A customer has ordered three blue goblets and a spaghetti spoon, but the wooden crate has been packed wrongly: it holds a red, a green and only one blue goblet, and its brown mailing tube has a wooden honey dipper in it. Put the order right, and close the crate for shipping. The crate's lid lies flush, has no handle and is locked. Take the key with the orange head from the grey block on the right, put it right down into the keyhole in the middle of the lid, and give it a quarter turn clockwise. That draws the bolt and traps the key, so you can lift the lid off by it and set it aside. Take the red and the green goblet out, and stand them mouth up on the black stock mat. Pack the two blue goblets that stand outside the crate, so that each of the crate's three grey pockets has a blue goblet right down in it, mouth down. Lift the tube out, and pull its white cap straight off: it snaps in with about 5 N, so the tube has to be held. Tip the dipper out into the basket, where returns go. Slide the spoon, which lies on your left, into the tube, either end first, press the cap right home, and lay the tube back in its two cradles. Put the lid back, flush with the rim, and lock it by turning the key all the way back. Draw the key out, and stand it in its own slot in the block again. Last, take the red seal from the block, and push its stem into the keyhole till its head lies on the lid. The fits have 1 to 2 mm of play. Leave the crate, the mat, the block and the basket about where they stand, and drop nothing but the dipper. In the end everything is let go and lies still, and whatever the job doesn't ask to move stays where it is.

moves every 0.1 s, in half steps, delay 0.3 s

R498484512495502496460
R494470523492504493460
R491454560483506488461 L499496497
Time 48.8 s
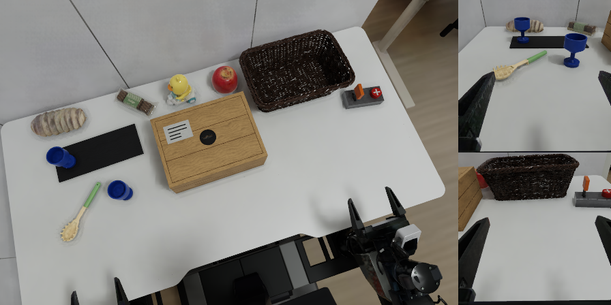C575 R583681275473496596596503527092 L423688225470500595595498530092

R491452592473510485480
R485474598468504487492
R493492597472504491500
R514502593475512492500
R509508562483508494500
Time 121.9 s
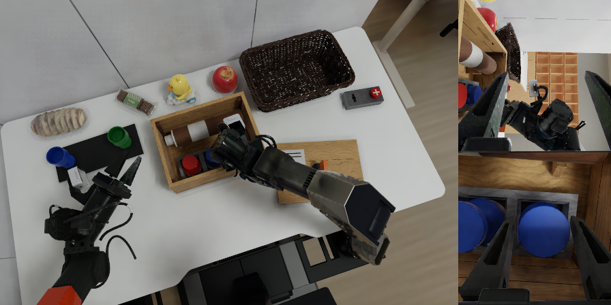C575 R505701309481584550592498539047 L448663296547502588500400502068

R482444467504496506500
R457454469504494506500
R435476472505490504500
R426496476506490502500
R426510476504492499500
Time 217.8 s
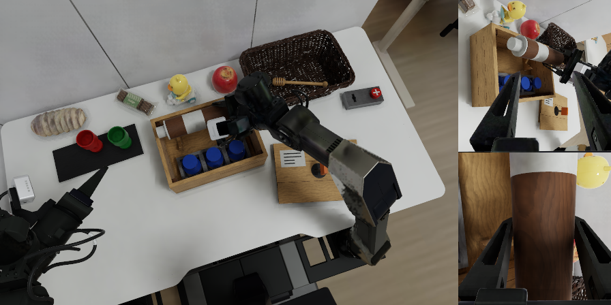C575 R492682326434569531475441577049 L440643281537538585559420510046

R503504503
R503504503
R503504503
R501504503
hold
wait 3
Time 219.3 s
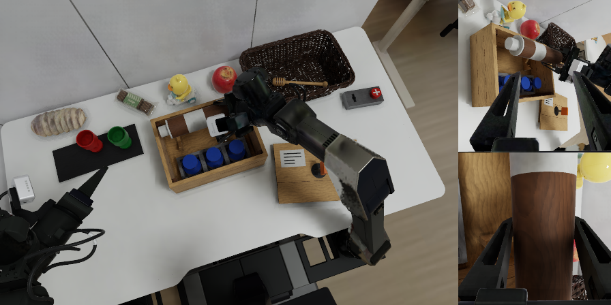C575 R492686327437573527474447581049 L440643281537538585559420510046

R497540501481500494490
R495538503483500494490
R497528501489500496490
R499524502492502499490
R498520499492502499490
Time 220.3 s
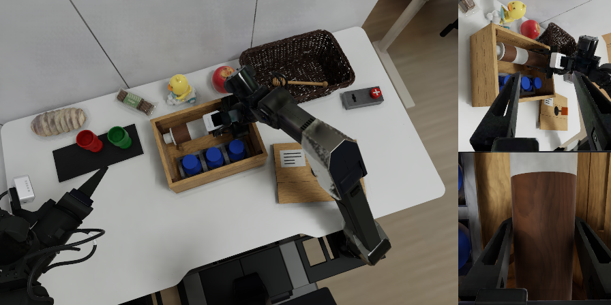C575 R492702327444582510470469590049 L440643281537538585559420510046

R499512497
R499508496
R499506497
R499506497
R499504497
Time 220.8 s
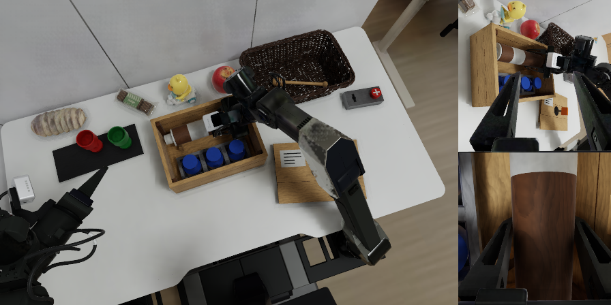C575 R492704328443582510470469590049 L440643281537538585559420510046

R499504497
R499504497
R499502497
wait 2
R499502497500498500514
R499502497500498500511
R501500498500500500509
hold
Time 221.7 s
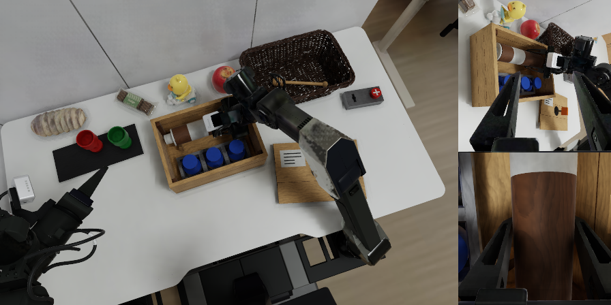C575 R492704328443582510471469590050 L440643281537538585559420510046

hold
hold
R507488498
R516476497
R533450496
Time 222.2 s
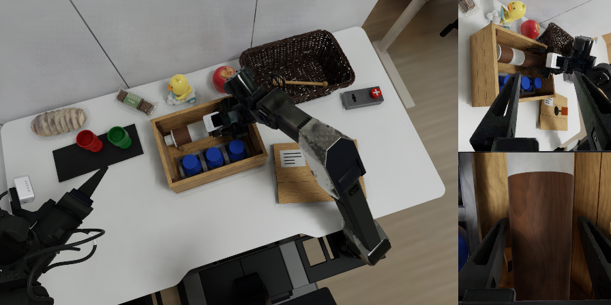C575 R492704328443582510471469590059 L440643281537538585559420510046

R547426499
R555416499504506506500
R556420497504510508500
R556434485503520509480
R555446480504530514480
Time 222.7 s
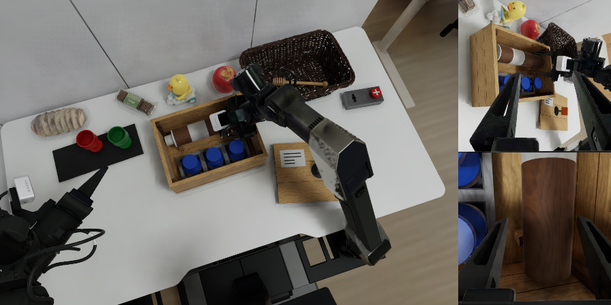C575 R499695326444582509471470591059 L440643281537538585559420510046

R556454470505534516489
R559456467507536517500
R559460462507538517500
R557464460507536517500
R555468459506536519500
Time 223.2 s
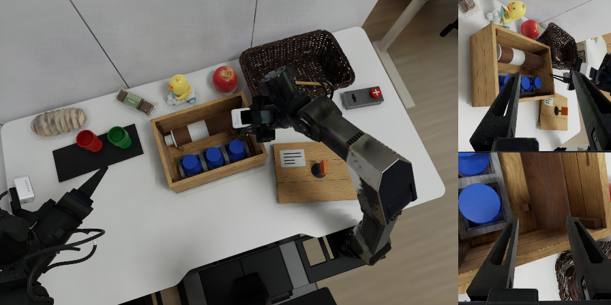C575 R510686321439576523497468595040 L440643281537538585559420510046

R554472459506536519500
R552476458507534517500
R551480460507534517500
R551484460505534518500
R551486460505536518500
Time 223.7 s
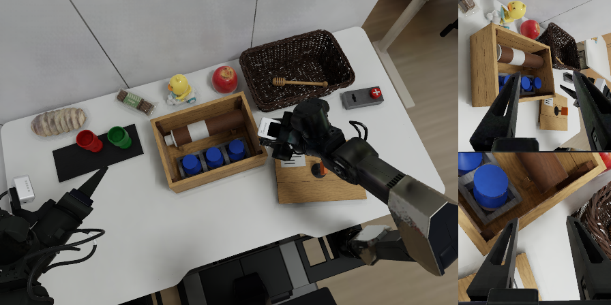C575 R523681313442567546534468588040 L440643281537538585559420510046

R551488460507536517500
R547492459507534517500
R547496459505532518500
R547500459505532518500
R549504459505534516500
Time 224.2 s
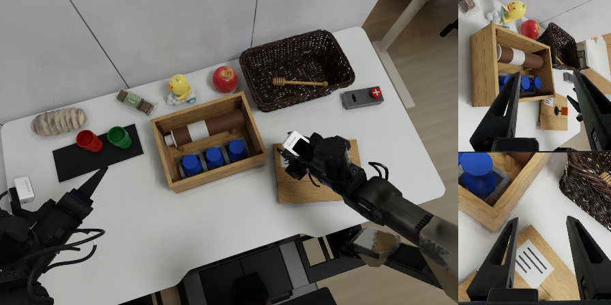C575 R536680305453557567566473570040 L440643281537538585559420510046

R547508459503532516500
R545510460503530516500
R547514461503532516500
R545518460504532514500
R539518464504526512500
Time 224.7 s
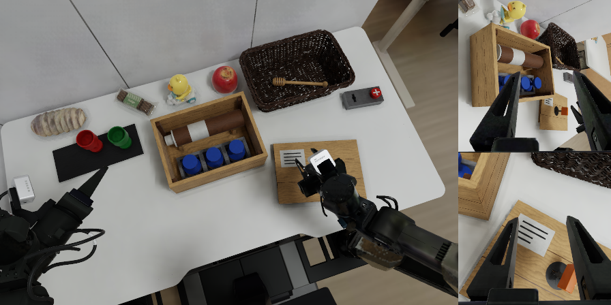C575 R549682297470550582589484543040 L440643281537538585559420510046

R521514473502514507500
R518512478500512506500
R520512483502514507500
R518512485503512505500
R513512487501510503500
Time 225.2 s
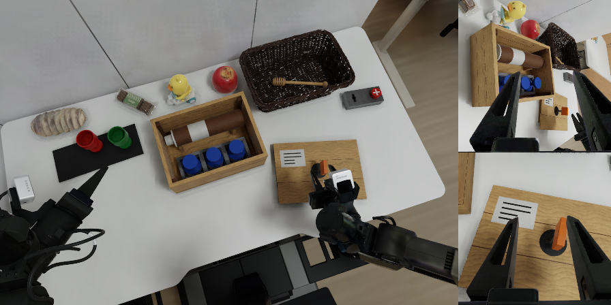C575 R558686290486546588598494519040 L440643281537538585559420510046

R510510489500508500500
R504506493
R504504495500504500500
R508504494501508503500
R509506492502508501500
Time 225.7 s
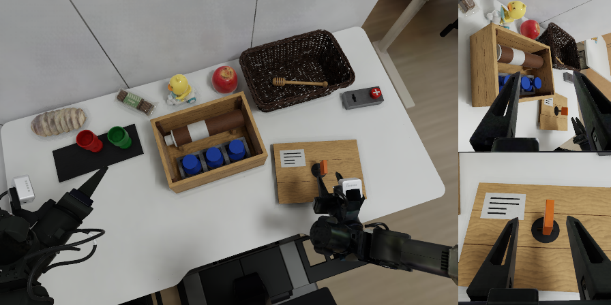C575 R562689287492544589599498510040 L440643281537538585559420510046

R506506494
R501504496
hold
hold
hold
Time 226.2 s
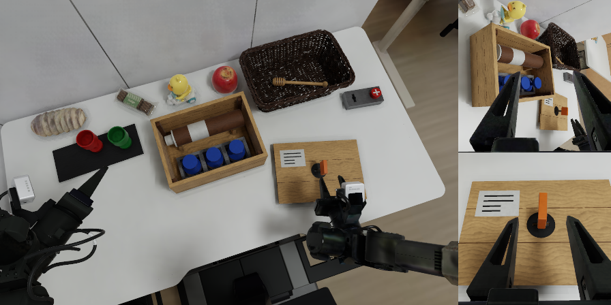C575 R564690286495544590600500505040 L440643281537538585559420510046

R501510504500504500500
R501520509
R504538520499508497500
R506546525499510497500
R510538520499508497500
R510530520499506497487
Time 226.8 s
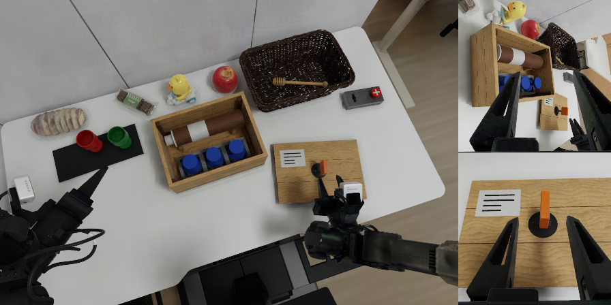C575 R563693287496543590600501504040 L440643281537538585559420510046

R506524521498506499487
R508522520499506497493
R506516513
R506512513
R504508514
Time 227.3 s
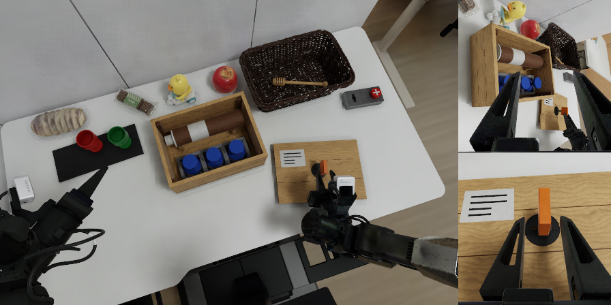C575 R563699292500543590600501500028 L440643281537538585559420510046

R506508515
R505508516
R505506510
R506506508
R503506511
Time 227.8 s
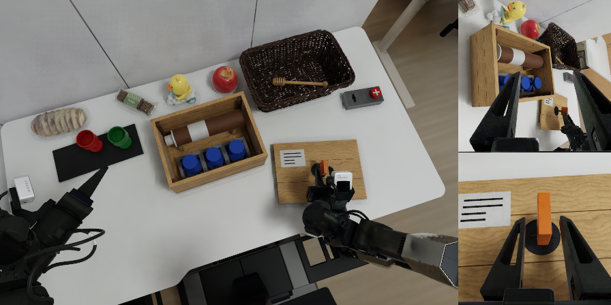C575 R564701295500543590600500500028 L440643281537538585559420510046

R503506509498502499471
R507504504498502499471
R504502501500502500485
R504500501500502500491
R502502501500500500491
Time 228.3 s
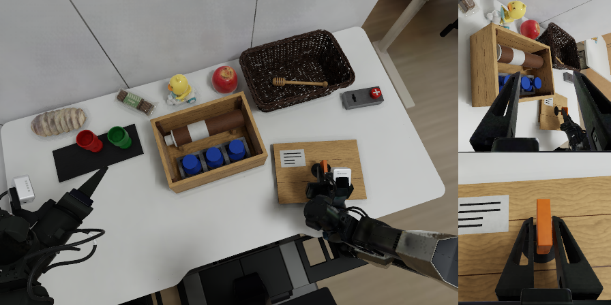C575 R564702297501544590600500499009 L440643281537538585559420510046

R502500501500500500491
R504500501
hold
hold
hold
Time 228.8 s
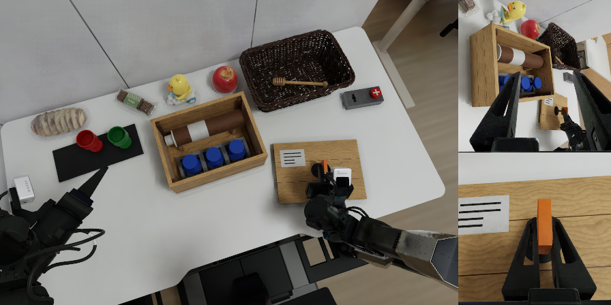C575 R564702297501543590600500499009 L440643281537538585559420510046

hold
R501492498
R500482500
R498452499
R496424501
R490392505506500513491
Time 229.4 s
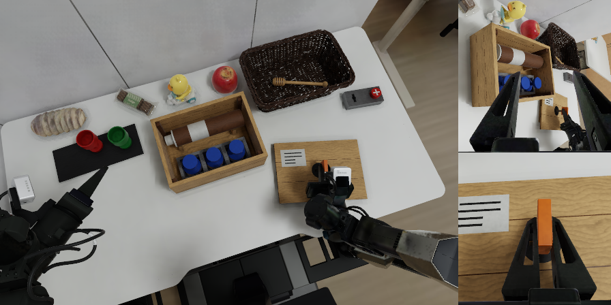C575 R565702297502545589600498499009 L440643281537538585559420510046

R489378507508500515491
R492376506508502513491
R491378503507502511491
R467400504507498511491
R443422507507494511491
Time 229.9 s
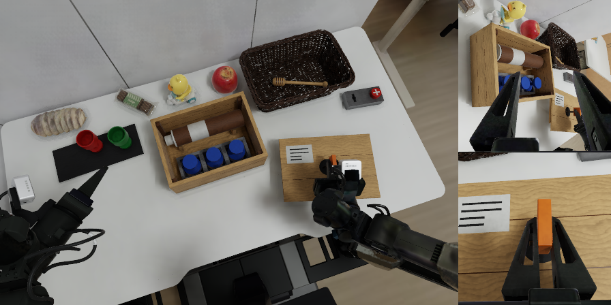C575 R565683296503547588600495499009 L440643281537538585559420510046

R422456506504490506491
R412482505503490503491
R410494504503490503491
R436496502502492501491
R436496502503492503491
